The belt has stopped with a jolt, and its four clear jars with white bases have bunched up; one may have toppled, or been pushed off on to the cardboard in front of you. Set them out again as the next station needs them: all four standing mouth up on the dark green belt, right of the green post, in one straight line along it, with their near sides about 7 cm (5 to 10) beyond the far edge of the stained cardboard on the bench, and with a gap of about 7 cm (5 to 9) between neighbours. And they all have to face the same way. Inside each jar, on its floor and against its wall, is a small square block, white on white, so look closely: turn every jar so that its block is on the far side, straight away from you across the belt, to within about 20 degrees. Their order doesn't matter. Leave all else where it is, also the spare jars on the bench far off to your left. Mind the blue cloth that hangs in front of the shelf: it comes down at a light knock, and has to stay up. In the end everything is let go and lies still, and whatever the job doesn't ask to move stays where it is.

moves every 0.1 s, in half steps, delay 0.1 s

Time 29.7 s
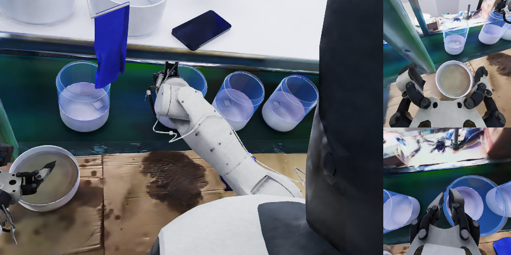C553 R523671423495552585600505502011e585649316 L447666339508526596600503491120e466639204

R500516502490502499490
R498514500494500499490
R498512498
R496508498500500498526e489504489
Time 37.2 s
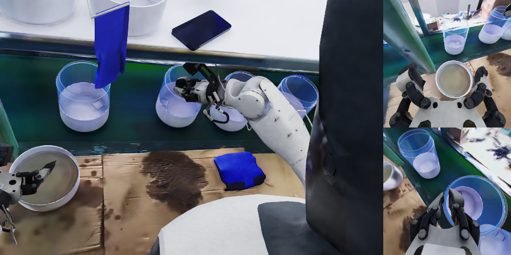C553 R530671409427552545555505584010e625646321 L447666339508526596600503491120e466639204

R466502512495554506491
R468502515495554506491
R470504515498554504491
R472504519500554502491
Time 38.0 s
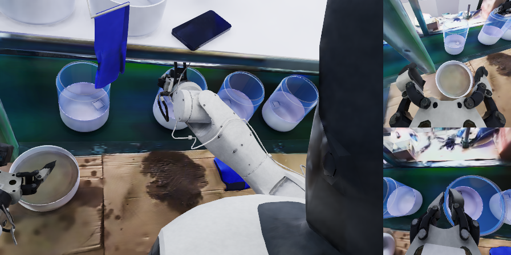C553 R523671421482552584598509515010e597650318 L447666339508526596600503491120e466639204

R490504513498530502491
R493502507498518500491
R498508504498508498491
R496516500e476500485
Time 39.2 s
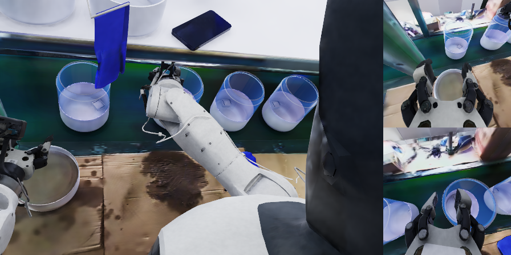C553 R523668425503543590600502495043e581648315 L448666354504529596600502495058e462647217

R506488481510498501500 L511490602498498500494
R520504470 L510490604498498500500
R542510450498496498500 L506490603
R556510434498494498500 L506490603
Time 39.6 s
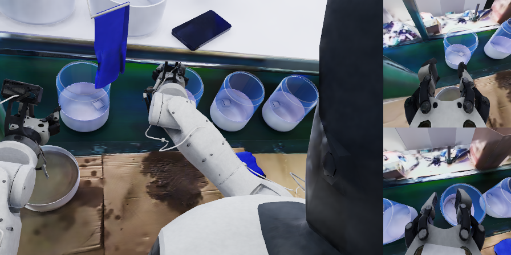C553 R526663422503536593600502496044e584653309 L450665374502532595600502497046e458654237

R569510421498492500500e560564414 L500494605498500498500
R572510414498492500500e556560396 L498496606
R585518407496494502500 L496492608
R587514407498492500500 L496494608498502500500
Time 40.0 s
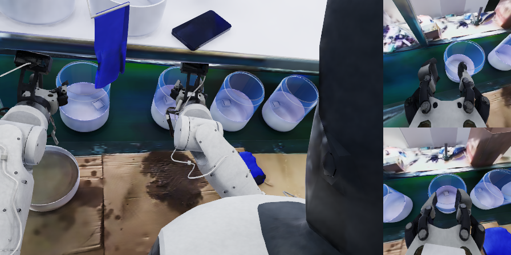C553 R539663407498535594600502501044e596663296 L450664394502533595600501498046e456655257

R569512425498494500500e562524416 L496494588
R549512441e536514428 L494494568
R526510467 L498500536
R508510487 L501500512
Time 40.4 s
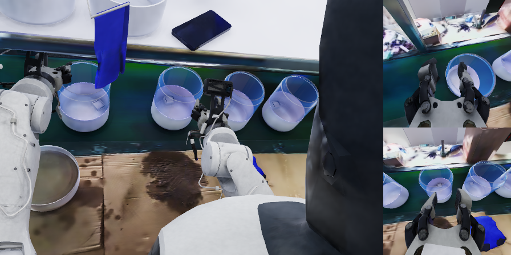C553 R552664394495535593600502504044e608667282 L449664409503533594600501497046e457653273

R498508496
R498508496
R498508496
R498508496
R498506498
R498504498
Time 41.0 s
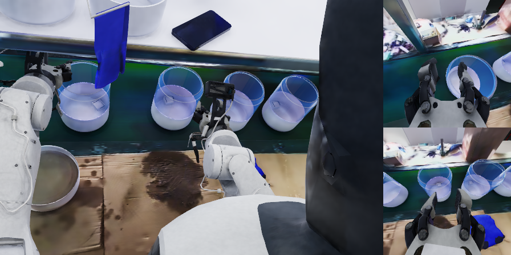C553 R552664393495536593600502504044e609668281 L449663410503533594600501497046e457652274

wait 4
L500512500496500500500
L500524498490500499500
L500536498488500501500
L500538500488500501500
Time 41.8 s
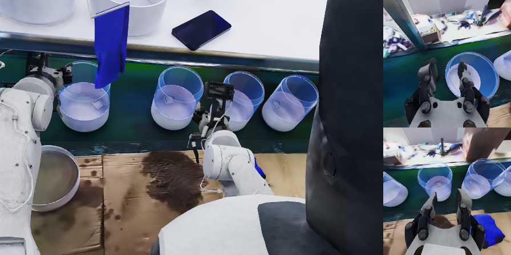C553 R552664393495536593600502504044e609668281 L449667410503537593600501497046e457652274

L500534500492500499500
L500522502
L500510502500500500460
L500504500500500500460
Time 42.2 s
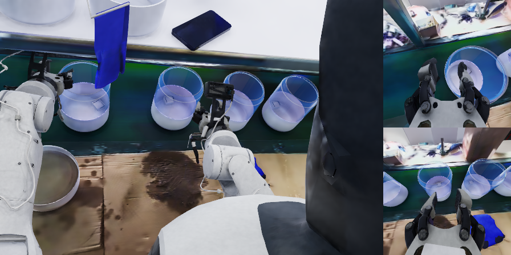C553 R552664393495536593600502504044e609668281 L449673410503541591600500496040e457652275

L498502500500500500467
L498504500498500500486
L498504500498500500487
L498504498498500500487
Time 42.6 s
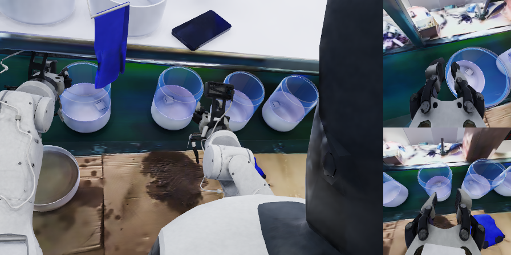C553 R552665393495536593600502504044e609668281 L449672410503541591600501496015e457652275

L500492498
L500482498
L498472500
L496464504
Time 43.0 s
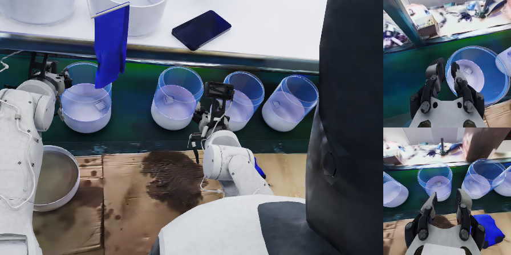C553 R552665393495536593600502504044e609668281 L450672409504543590600500496014e457652275

L495466506
L495474506
L496484504
L496484504
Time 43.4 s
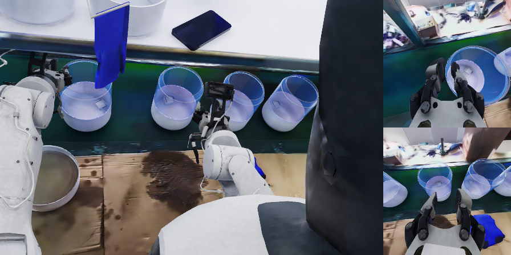C553 R552665393495536593600502504044e609668281 L450670409504543590600500496014e457652276

L496484504
L496484504
L498488504
L500492502
L500496502
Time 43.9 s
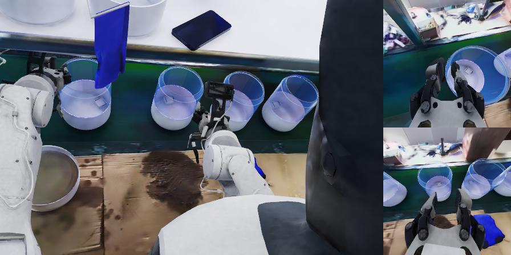C553 R552665393495536593600502504044e609668281 L449668410503542591600501496014e457652276

hold
hold
hold
hold
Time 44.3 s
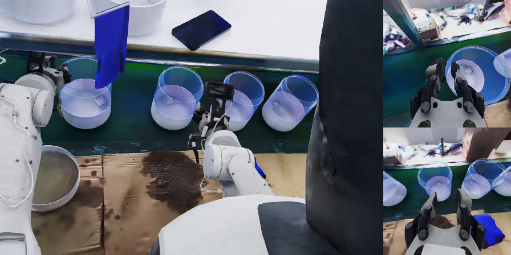C553 R552665393495536593600502504044e609668281 L449668410503542591600501496014e457652275

L506500487500492500490
L511500473502484502490
L532504449500474502490
L542506434498464500490
L556502434500462500490
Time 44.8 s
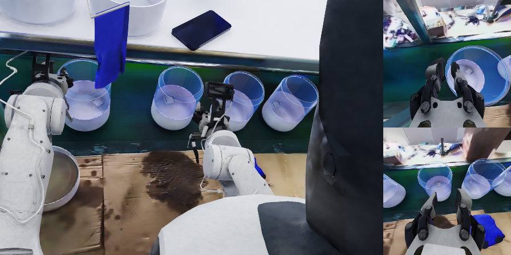C553 R552665393495536593600502504044e609668281 L450667403487541590599503513014e462656270

L557498440500460500490
L559500456500458500490
L560502471500456498490
L561504493500458498490
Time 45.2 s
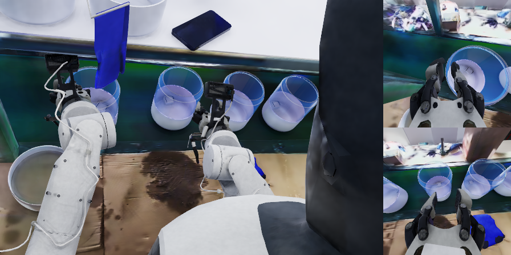C553 R552665393495536593600502504044e609668281 L458667392458541581589504545014e475660267

L559504509500458498490
L554504524498460498490
L550504534498462498490e616466576
L539500531500472498490e600466560
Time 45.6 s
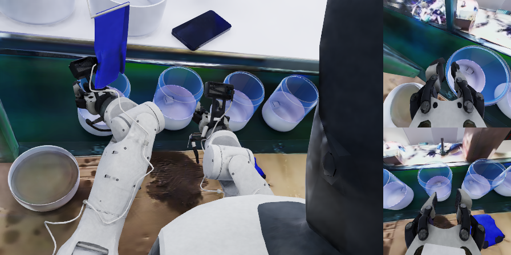C553 R552665393495536593600502504044e609668281 L467668393434540564571504571013e491659277

L534504522500482496490
L515508512500488500490
L511510509
L506518505498498498490
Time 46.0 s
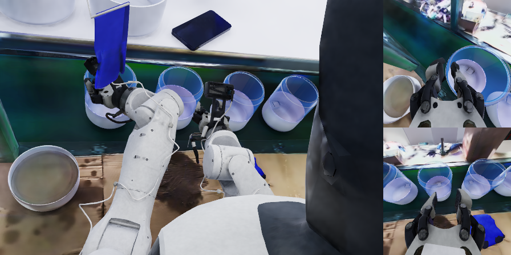C553 R552665393495536593600502504044e609668281 L472669397427541555561503579013e504654286

L504522500496498496490
L504516500
L504510500
L504504500500502500524
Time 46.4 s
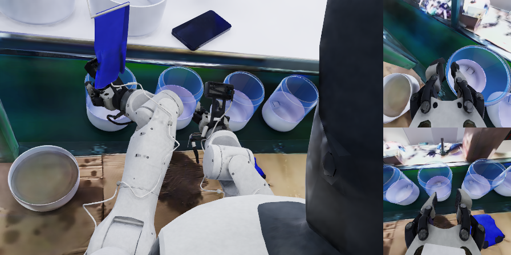C553 R552665393495536593600502504044e609668281 L472672398427543554560503580013e506653286

L504502500500502500524
L504502498500500500520
L504506498498500500505
L504506498
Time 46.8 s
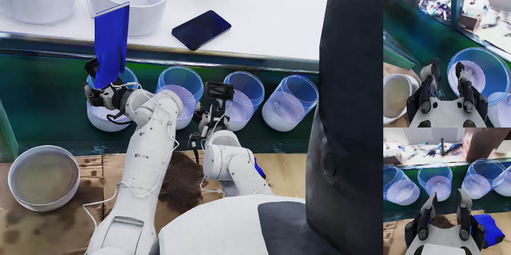C553 R552665393495536593600502504044e609668281 L472672398427543554561502580036e506653286

L504504498
L504504498
L502482498506500505509
L502460500511500507509
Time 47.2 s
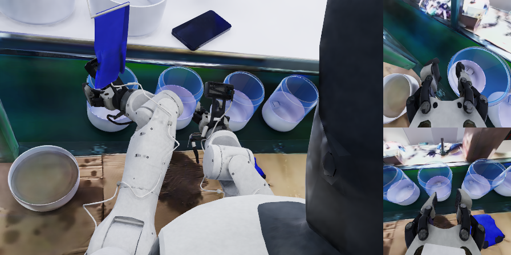C553 R552665393495536593600502504044e609668281 L472672398427542554561503579037e506653286

L502452500513500510506
L500456500511500509500
L493482487504504504500
L485502476500508500500
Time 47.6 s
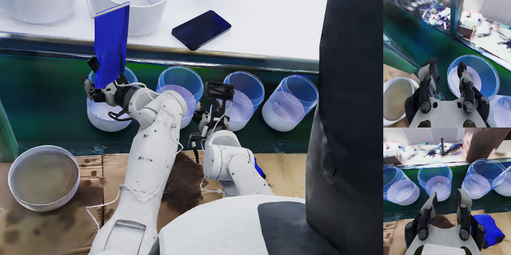C553 R552665393495536593600502504044e609668281 L472664398426534558561500579044e506654284

L481524456498514498500
L484534442498518498500
L503540434498520500500e487530402
L520542434500520502500e493522401
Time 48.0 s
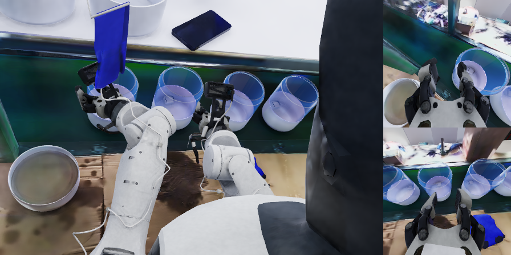C553 R552665393495536593600502504044e609668281 L470668390433535565570500572044e503659272

Re502500500 L517528458500512502500e485514440
L514522469500508502500
L523516474504508502500
L518518480502506502500
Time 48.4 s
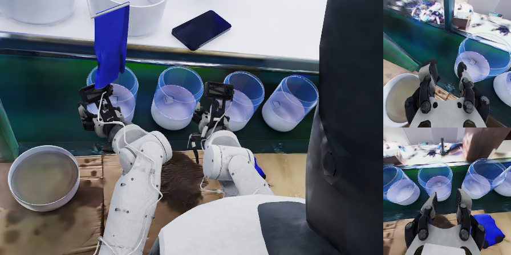C553 R552665393495536593600502505044e609668281 L474673382439534571576500565044e501662260

L505510491
hold
hold
hold
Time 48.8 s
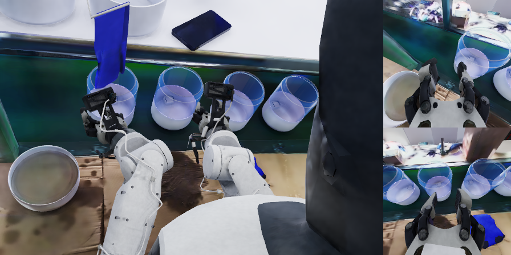C553 R552665393495536593600502504044e609668281 L476675380440533573577500564044e501662257

hold
hold
hold
hold
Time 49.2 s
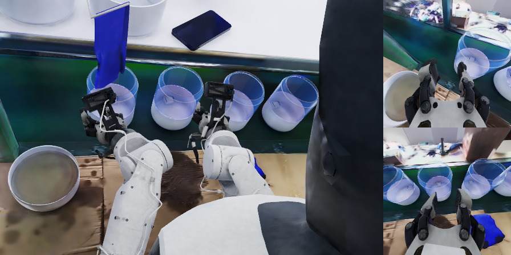C553 R552665393495536593600502504044e609668281 L476675380440533573577500564044e501662257

hold
hold
hold
hold
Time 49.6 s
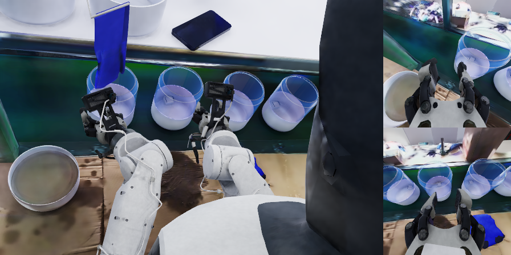C553 R552665393495536593600502504044e609668281 L476675380440533573577500564044e501662257

hold
hold
hold
hold
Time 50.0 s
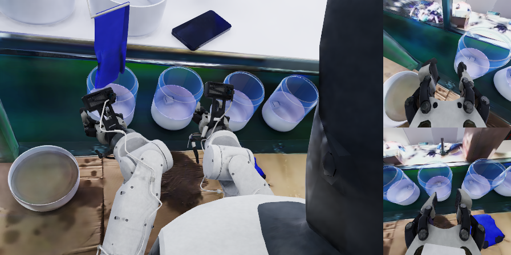C553 R552665393495536593600502504044e609668281 L476675380440533573577500564044e501662257

done
